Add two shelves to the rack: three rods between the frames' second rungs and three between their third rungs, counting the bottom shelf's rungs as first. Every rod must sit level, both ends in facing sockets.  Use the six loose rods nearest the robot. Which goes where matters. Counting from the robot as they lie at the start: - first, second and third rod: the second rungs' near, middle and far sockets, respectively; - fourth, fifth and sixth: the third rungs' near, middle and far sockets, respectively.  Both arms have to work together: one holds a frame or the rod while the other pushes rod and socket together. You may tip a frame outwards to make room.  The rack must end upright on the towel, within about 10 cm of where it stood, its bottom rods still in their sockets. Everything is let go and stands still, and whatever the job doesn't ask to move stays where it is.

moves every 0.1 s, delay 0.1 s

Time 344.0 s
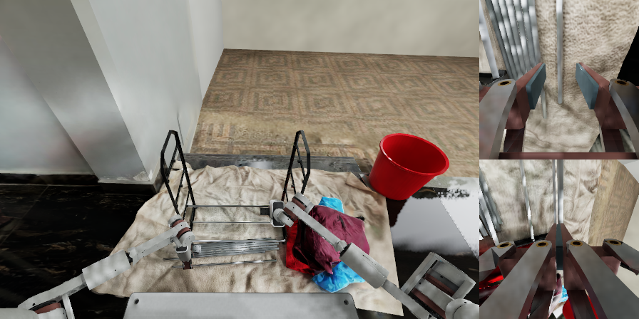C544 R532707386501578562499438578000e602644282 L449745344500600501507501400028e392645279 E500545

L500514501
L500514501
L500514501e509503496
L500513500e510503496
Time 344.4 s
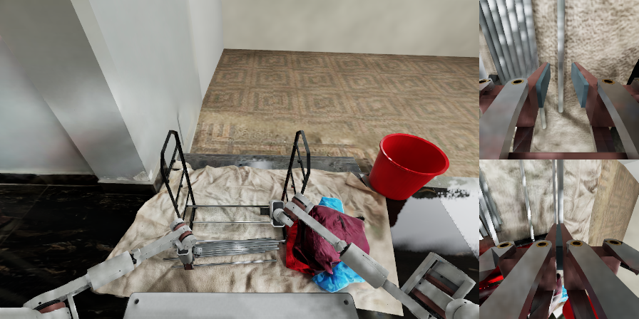C544 R532707386501578562499438578000e602644282 L448751344500600500506500400027e394645280 E500545

L501509499
L500508500500500500473
L500509500500500500473
L500506500500500500485
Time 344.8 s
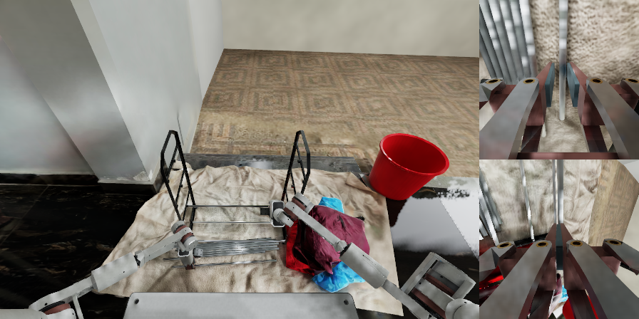C544 R532707386501578562499438578000e602644282 L449754344500600500506500400008e396646279 E500545

L500497500500500500493
L499493498500499500493
L499488499500500500493
L500486500
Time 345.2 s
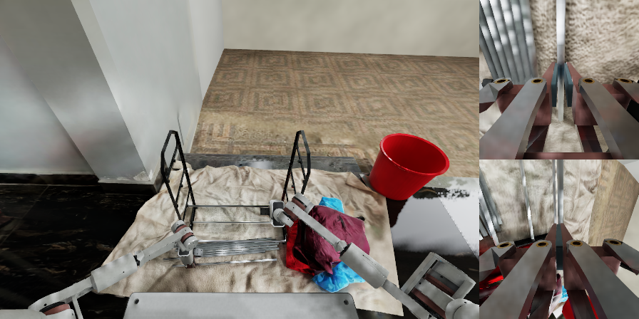C544 R532707386501578562499438578000e602644282 L449751344500600500506500400008e396646279 E500545

L500486501
L500486501
L500488500
L500493500
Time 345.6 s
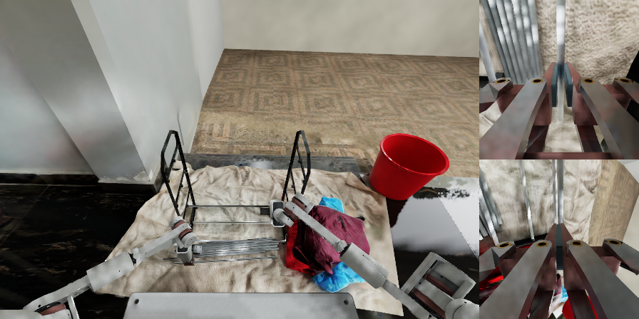C544 R532707386501578562499438578000e602644282 L449746344500600500506500400008e394645279 E500545

hold
hold
hold
R493495503500498501500e499498504
R475481510500493502500e493493514
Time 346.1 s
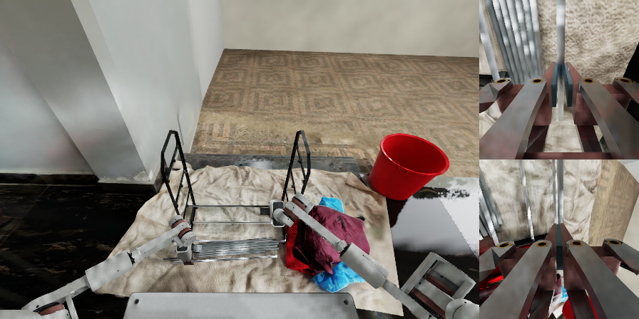C544 R531707385500579562499438579000e600643285 L449745344500600500506500400008e394645279 E500545

R451461520501488504500e485486527
R429440526502482506500e478477538
R413421526504476506500e474469545
R404406521506473507500e471462548
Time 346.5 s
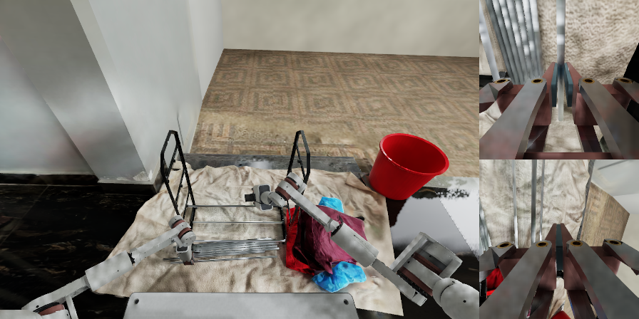C544 R503683394477576560482436575000e593634297 L449745344500600500506500400008e394645278 E500545

R401395512508471507500e469455548
R404389500510470506500e469451544
R411391489511471505500e470450538
R422400480512474504500e472452531
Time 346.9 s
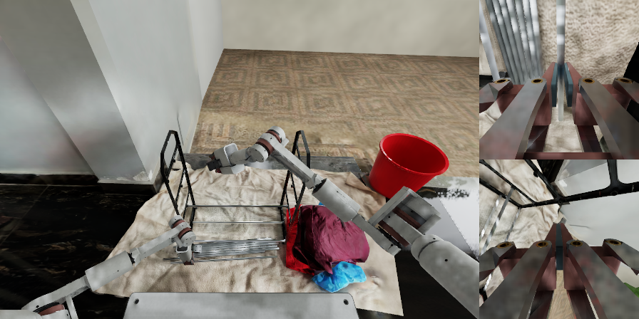C544 R462639394445566552459425552000e582616314 L449745344500600500506500400008e394645278 E500545

R437415476511478504500e477458523
R455437477508483503500e483468516
R475463486505490501500e489480509
R491486495502497500500e495492503
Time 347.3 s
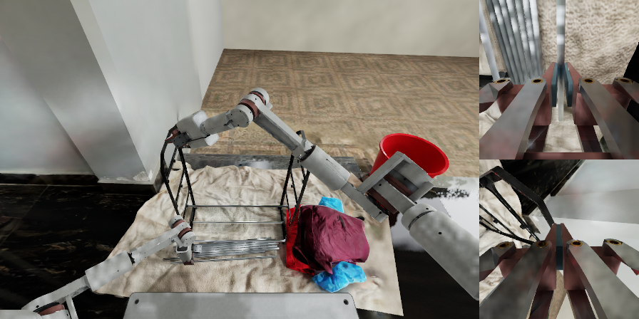C544 R443611385430557544452418530000e574603322 L449745344500600500506500400008e394645278 E500545

R498497499
hold
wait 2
L508485510504496500493e503502498
L520449532514487499493e509504494
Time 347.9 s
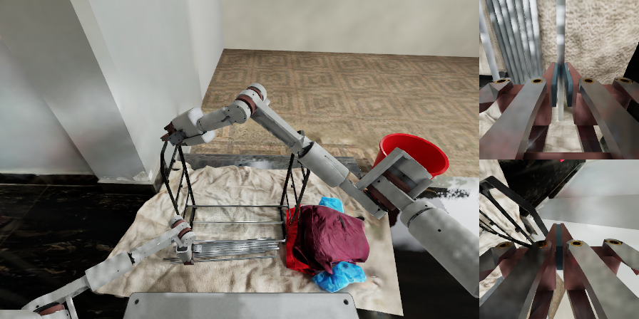C544 R442610385430557544452418530000e573601323 L449743345499600502509502400008e395646278 E500545

L526420546520480497493e513506491
L518431536516482496493e512504493
L508469515507492497493e505502496
L502495502
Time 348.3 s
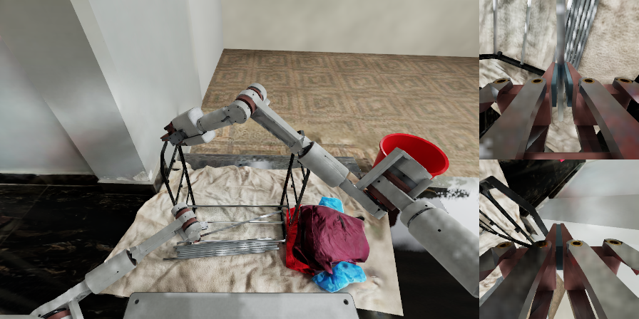C544 R442610385430557544452418530000e573601323 L457717359501597524531522408008e398647276 E500545

hold
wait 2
L510495519506500500493e503497509
L529482554517500500493e510489525
L535477560519501500493e512487529
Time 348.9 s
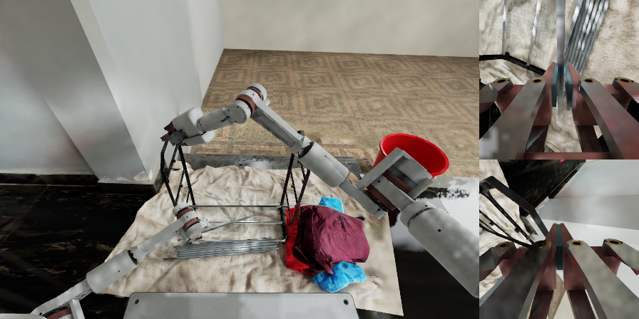C544 R442610385430557544452418530000e573601323 L462715369500594535532533411008e399646278 E500545

L519486530509502500493e507493516
L503497506
hold
hold
